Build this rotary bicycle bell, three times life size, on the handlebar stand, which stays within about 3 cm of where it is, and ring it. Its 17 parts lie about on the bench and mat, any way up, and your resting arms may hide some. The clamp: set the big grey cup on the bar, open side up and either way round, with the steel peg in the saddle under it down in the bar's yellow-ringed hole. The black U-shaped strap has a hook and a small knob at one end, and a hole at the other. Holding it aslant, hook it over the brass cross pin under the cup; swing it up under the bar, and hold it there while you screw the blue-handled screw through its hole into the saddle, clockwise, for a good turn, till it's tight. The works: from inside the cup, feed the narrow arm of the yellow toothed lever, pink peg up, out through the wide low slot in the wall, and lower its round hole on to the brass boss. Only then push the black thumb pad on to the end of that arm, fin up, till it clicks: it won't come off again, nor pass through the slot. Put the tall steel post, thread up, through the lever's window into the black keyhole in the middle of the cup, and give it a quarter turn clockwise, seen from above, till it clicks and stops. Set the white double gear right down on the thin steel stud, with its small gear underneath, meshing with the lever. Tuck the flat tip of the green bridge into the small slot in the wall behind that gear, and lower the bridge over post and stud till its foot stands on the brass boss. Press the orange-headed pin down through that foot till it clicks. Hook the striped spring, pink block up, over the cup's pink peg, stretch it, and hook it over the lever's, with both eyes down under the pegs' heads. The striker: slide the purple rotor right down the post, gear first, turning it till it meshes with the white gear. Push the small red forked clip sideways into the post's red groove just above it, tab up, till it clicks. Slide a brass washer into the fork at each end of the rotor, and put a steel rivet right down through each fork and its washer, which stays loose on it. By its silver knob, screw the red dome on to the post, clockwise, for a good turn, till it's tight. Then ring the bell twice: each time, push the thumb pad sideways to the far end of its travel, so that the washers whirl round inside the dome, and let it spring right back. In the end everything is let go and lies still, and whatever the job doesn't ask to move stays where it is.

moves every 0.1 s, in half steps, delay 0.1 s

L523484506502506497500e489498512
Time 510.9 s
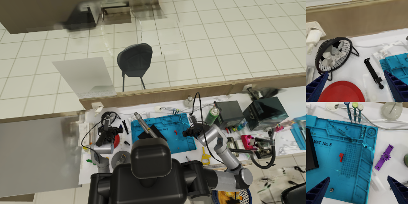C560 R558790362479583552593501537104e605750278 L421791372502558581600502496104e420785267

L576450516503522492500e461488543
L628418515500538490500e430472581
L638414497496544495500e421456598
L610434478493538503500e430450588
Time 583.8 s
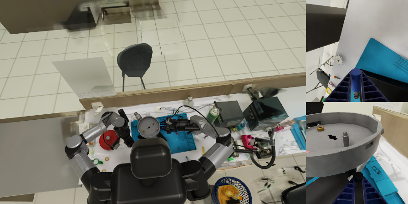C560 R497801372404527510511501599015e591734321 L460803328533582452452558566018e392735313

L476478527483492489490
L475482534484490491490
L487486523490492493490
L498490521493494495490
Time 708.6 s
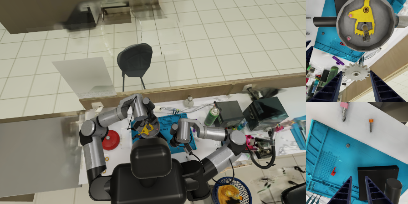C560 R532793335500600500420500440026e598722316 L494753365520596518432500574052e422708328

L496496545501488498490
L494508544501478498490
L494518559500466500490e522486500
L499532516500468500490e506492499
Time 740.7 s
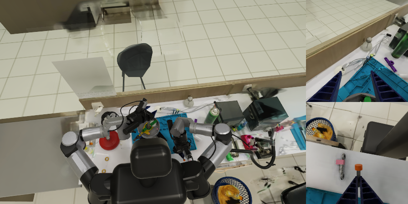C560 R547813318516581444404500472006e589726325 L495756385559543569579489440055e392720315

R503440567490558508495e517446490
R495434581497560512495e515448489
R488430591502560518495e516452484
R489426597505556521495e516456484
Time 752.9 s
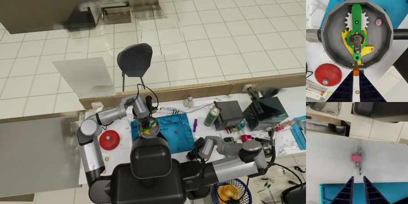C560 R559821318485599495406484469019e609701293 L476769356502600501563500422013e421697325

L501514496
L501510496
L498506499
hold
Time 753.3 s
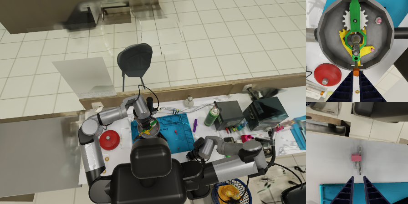C560 R559821318485599495406484469019e609701293 L476771355501600500562500422013e422698326

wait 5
L502506501499498502490
L502510501
L502508501498498499490
hold
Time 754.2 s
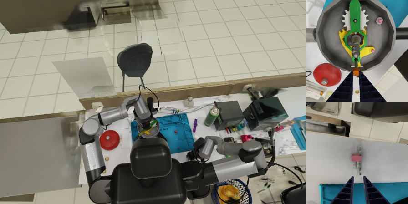C560 R559821318485599495406484469019e609701293 L476772355500600500563500422013e422699326

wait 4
L502500501
L502502501
L503506499
L501508498
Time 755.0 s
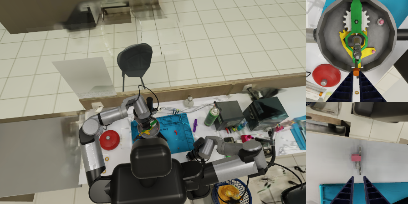C560 R559821318485599495406484469019e609701293 L476773356501600500563499423013e422699326

L500508500
L498508499
L500508500
L501506498
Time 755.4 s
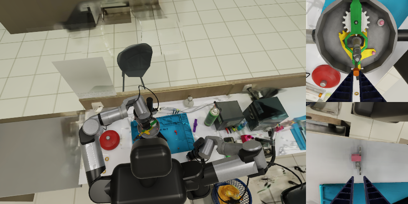C560 R559821318485599495406484469019e609701293 L476774356501600500563499423013e422700326

L501504498
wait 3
L498508499
L501512498
L501516498
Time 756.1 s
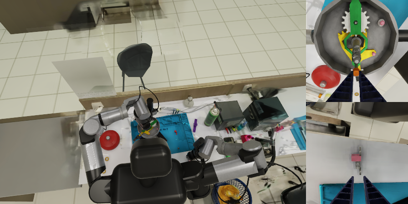C560 R559821318485599495406484469019e609701293 L477775355501600500563499423013e422700326

L501516498
L500518500
L500520500
L500518500
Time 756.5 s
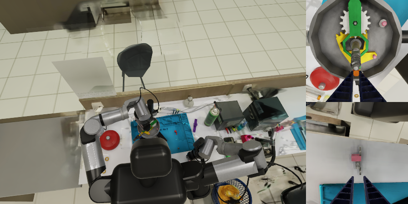C560 R559821318485599495406484469019e609701293 L477779355501600500563499423013e422702327

L500516500
L500508500
L500508500
L500510500
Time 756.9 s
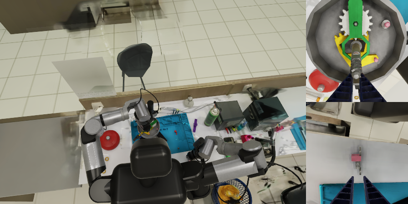C560 R559821318485599495406484469019e609701292 L477781355501600500563499423013e422703327

L500512500
L500510500
L500510500
L500506500
L500500500
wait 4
R501500496503484502510 L501502498500500500514
R501500491505468503510 L500502500500500500509
R501500488503474502505 L496490502503502499507
R503502492503484499500 L494476505506504502500
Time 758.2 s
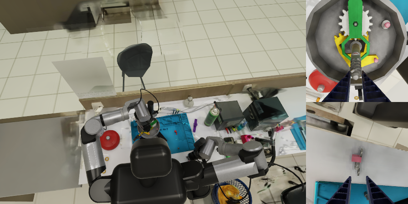C560 R559821317485599495413484454029e609701292 L476781355501600500563500422022e422702327

R500502493503488499500 L494468508508504503500
R498500492502488501500 L494468508508504503500
R500500493502486501500 L492468509509504501500
R500500493500488500500 L493470507507504500500
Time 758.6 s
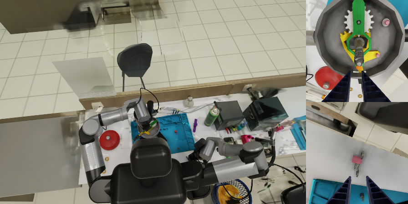C560 R559821316485599495418485445029e609700291 L475775357499600505561505421022e421699326

R500500493502486501500 L489474512511506502500
R500500493502482501500 L484478516517508504500
R501502491502482501500 L483478518518510505500
R501502491502484501500 L484480516517510504500
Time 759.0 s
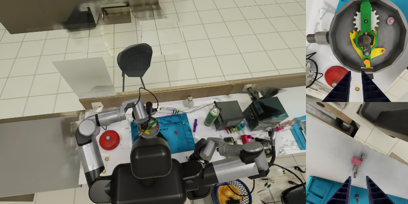C560 R559821315485599495426486434029e609700290 L472770360497599517556515419022e418696324

R502502494502490501500 L490486510511506502500
R500500493502488501500 L489486509512506503500
R500500493502484501500 L484482516517508504500
R500500490502482501500 L481480516517508504500
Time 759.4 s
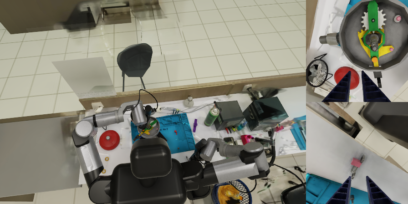C560 R560821314485599495433486427029e609700290 L469768363496596526552525418022e415694323

R501500491502482501500 L481480516517508504500e480500494
R500500493502490501500 L489486509511506502500e487506498
R499502494502490501500 L490488508511506502500
R498502492502484501500 L485484514517508504500
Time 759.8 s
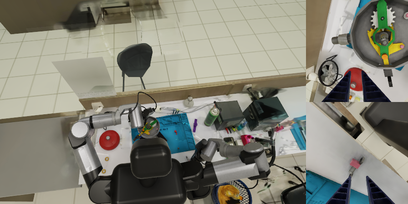C560 R560821313485599495440487421029e609700289 L467765365495594534548532418022e412694321

R500500490502482501500 L484480516518510505500
R500500490502482501500 L484480516517510504500
R500500493502490501500 L490486510511506502500
R500500493502488501500 L490486510512506503500
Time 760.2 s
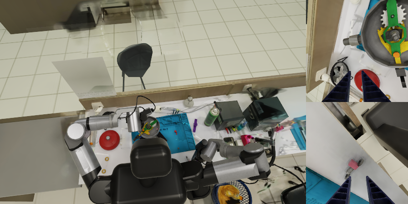C560 R560821311485599495451489414029e609699289 L464762369495589546541543420022e408693319

R500502490502480501500 L487482515517508504500e485504494
R500502490502478501500 L486478517518510505500e478506493
R501500491502484501500 L489484512515508506500
R501500491503482502500 L493482514518510505500
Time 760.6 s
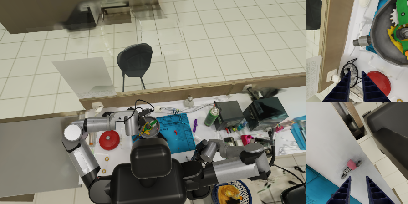C560 R560821310485599495464490407029e609699289 L462758372496582557535555424022e405693318

R501500488503476502500 L492480519523512506500
R499502487502476501500 L494482515523512506500
R499502487503474502500 L503482514523512506500
R499500487503472502500 L508480517527514506500
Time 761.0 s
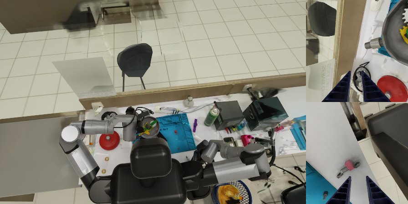C560 R560821308485599495483493402029e610699288 L462753376498570571526569432022e403692317

R501500488502478501500 L507484515523512506500
R500500490504478501500 L510488510520512506500
R501500488504474501500 L515486513522512507500
R499500487503476502500 L518490510520512506500
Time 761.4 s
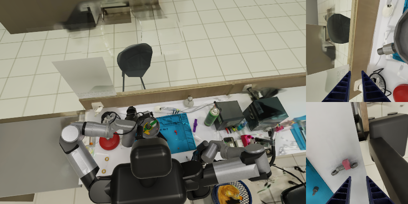C560 R560821307485599496499495400029e610699288 L464750379502559581518579442022e403693317

R500500490502480501500 L520492509518510505500
R500500490502480501500 L522494507518508505500
R500500490503478502500 L524494507518510505500
R500500490502482501500 L520496506515508506500
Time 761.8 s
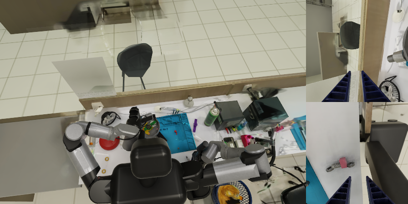C560 R560821305485599496516498401029e610699287 L470748382507546589511588454022e407695319

R501500491502486501500 L521498505514506505500
R499500494502484501500 L525496505514508505500
R500502493502484501500 L525496505514508505500
R497502493502484501500 L525496505514506505500
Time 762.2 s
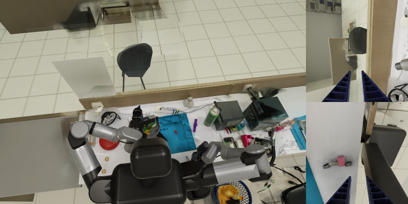C560 R561821304485599495527500404029e610698287 L475746383511536593506593463022e410697322

R497500493502486501500 L519498504512506503500
R498500496502486501500 L518498505512506503500
R499500502502486501500 L521498505512504503500
R499500504502486501500 L528498505512506503500
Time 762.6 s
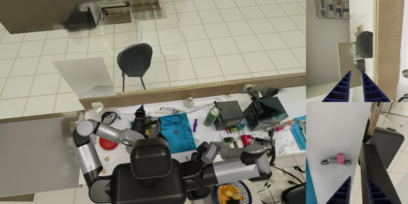C560 R560821303484599495536501407029e610699288 L480746383514529595502595470022e414699324

R500500507503486499500 L527496506512506503500
R500500507503486499500 L524498507512504503500
R498500506502490501500 L518498505511504502500
R498500506502490501500 L517500504509504504500e523500506
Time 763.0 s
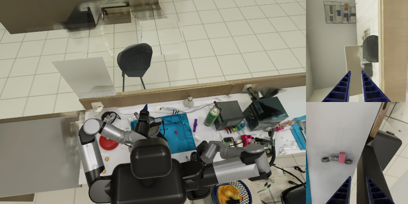C560 R560821304485599495544502410029e610699288 L485745384518521596499598478022e419701326

R498500506502488501500 L521498505511504502500e525502505
R498500506503486502500 L527492506512506503500
R500500507504486501500 L526494508514504505500
R500500507503488499500 L527494506514504505500
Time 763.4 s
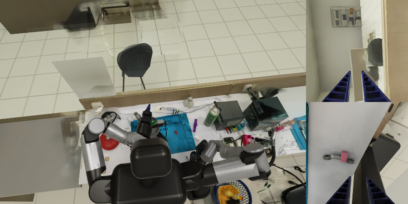C560 R560821305484599495552504415029e609699289 L491745385521514597496599486022e424702327

R498500506502488501500 L524496504512504503500
R498500506502488501500 L523494506512504503500
R500502507503488499500 L525494505512506503500e510526507
R497500508502486501500 L525494505513506502500e507530507
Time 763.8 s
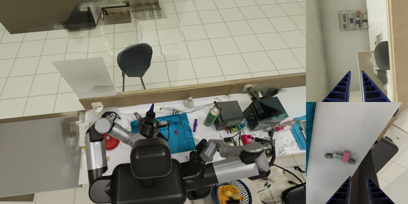C560 R560821306485599495560505421029e609700290 L497744386526505596493600497022e429705329

R498500506502486501500 L524500507512504501500
R499500509504486501500 L527498506512504503500
R500500507504488501500 L523496506512504503500
R498500506502488501500 L523496506512504503500e502532504
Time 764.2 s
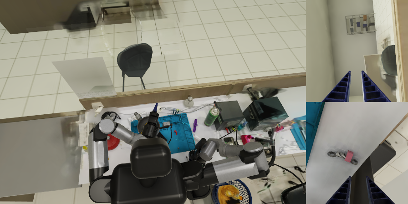C560 R560821307485599495567507426029e609700291 L502743386530498595492600504022e432710329

R498500506502486501500 L523496506512504503500e499538504
R499500509502486501500 L525500505511504502500
R498500506502488501500 L525496505511506502500
R500500507503488499500 L523498506511506502500e502528501
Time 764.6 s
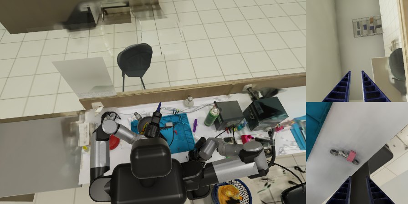C560 R560821308484599495574508433029e609701291 L509742387535490593490598514022e433716330

R501500506503488499500 L520496506511504502500e497534501
R498500506502492501500 L514502505506502502500
R497500508503482502500 L505498503
R498500513506468502500
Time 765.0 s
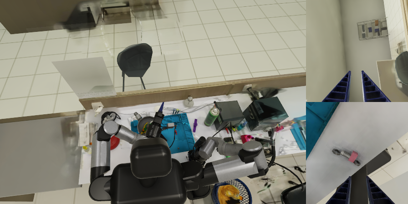C560 R560821309484599495582510443029e609701293 L511742387536487592489598518022e433720330

R497500515506462502500 Le487526498
R498500518506462502500 Le484530499
R498500518508462503500 L495502504
R499500516508464503500 L499496502
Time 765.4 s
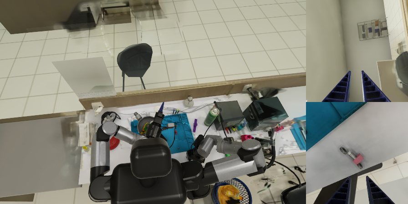C560 R559821312484599495594514469029e609702295 L511743387537487592489598518022e432723330

R499500509504480501500 L499496502
R498500511503482499500 Le491516499
R498500511503474502500 Le489520498
R497500512503476502500 L495500504
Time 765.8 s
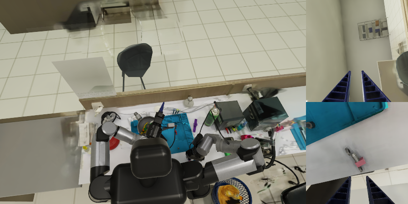C560 R559821313484599495598515484029e608703296 L511742387537487592489598518022e431724330

R499502509504480501500 L498498503
R498500511504478501500e502510501
R499500509503478502500
R498500506502484501500
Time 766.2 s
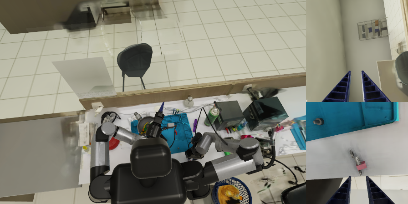C560 R559821315484599495599516500029e608704297 L511742387537487592489598518022e430725330

R499502504503484499500 Le494514498
R497500508504480501500 Le492516497
R497500508503478502500 L496502502
R497500508503482502500
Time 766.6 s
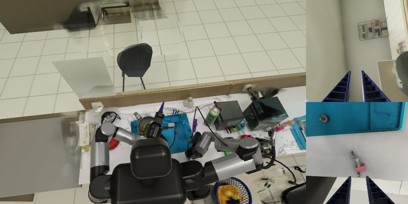C560 R559821316484599495598516514029e608705298 L511742387537487592489598518022e429727329

R499500509503484502500
R499500509504480501500
R498500511504480501500
R497500508502482501500
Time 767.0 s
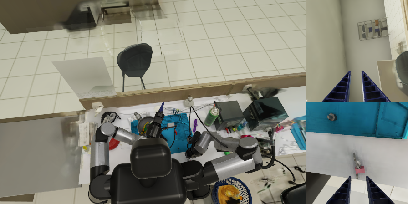C560 R559821317484599495595517527029e608705298 L511742388536487592489598518022e429727329

R497500505502490501500
R499500504 Le497510498
Le497510498
hold
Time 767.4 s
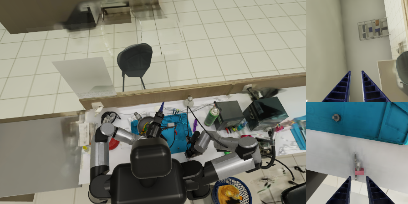C560 R559821318484599495594517531029e608706299 L511742388536487592489598518022e429728329

hold
hold
R496522499497500501500e497516515
R489564498e490548536
R490576493496502499500e487556540
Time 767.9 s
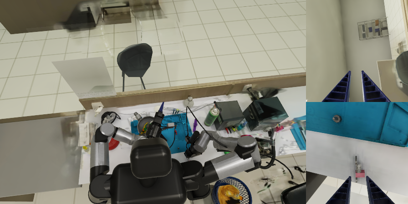C560 R557826319484599495593517532029e607708301 L511742388536487592489598518022e429728329

R497542491e494530520
R503512499
hold
hold
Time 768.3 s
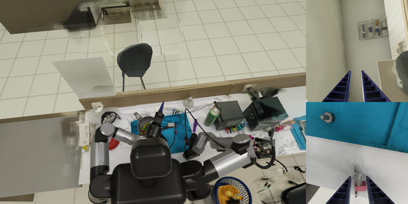C560 R557831317484598493594517531029e606713305 L511742388536487592489598518022e429728329

hold
R501500498500500500472
R498500499500500500472
R498500499500500500485
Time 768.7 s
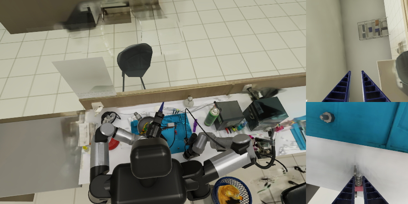C560 R557832317484598493594517530011e606713305 L511742388536487592489598518022e429728329

R500500500500500500490
R501500498500500500490
R501500498500500500490
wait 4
R500480500e503486492
R498442499e507462476
R496430502e508456471
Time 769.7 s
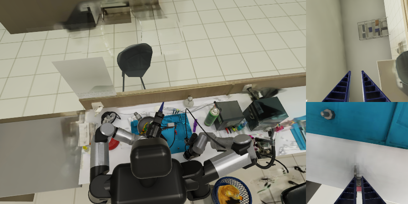C560 R557825316484598492594517530011e607710303 L511742388536487592489598518022e429728329

R495462504e504476483
R496490502
hold
hold
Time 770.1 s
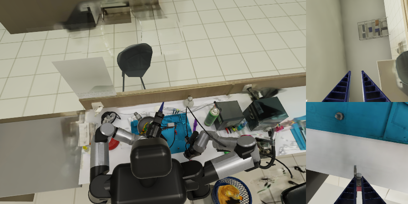C560 R557822317484598493594518530011e607707301 L511742388536487592489598518022e429728329

hold
R502500508e498500503
R507500529501508496490e495504511
R513498560504520491490e491508520
R514494589506532487490e486508531
R514486614507540486490e479508541
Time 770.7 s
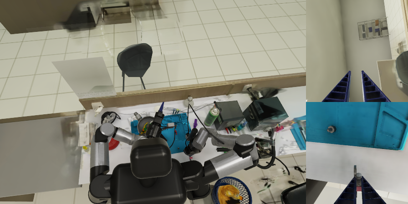C560 R559821327489599496598512517011e605708305 L511742388536487592489598518022e429728329

R511474633510546485490e473506550
R502456649512554486490e466500554
R489438657512560489490e457494560
R476420658515566493490e449488560
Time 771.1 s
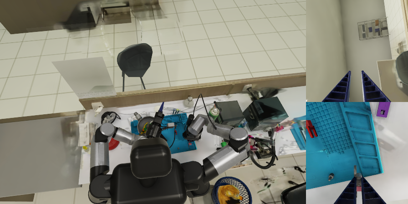C560 R558812358500600505596501472011e597708317 L511742388536487592489598518022e429728329

R461402653514568497490e443480558
R447384641513568502490e434472557
R434368629514568505490e431464552
R425360609512566511490e427458542
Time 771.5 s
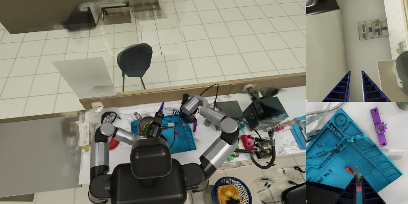C560 R547788385503599512570506429011e584702328 L511742388536487592489598518022e429728329

R416356588510562514490e426452534
R418356567507558515490e427452525
R414360548505552518490e430452517
R420372532505546518490e438454509
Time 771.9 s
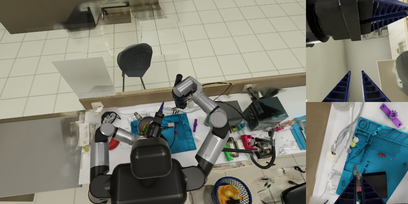C560 R530760397498599515535515407011e570694333 L511742388536487592489598518022e429728329

R429386519503536517490e446458504
R441406508500528514490e456466501
R457430502500522510490e468474497
R473460501501512506490e482484498
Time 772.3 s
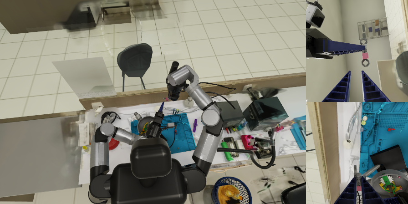C560 R519744398493598516516517403011e562688334 L511742388536487592489598518022e429728329

R490484500e496494499
R497496501
hold
hold
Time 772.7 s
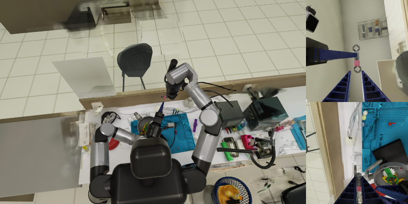C560 R518742398492598516515517403011e560687334 L511742388536487592489598518023e429728329

hold
L504498512499500497509
L507498522499500494509
L507498524499500494506
L506502519499500494500
L504502512
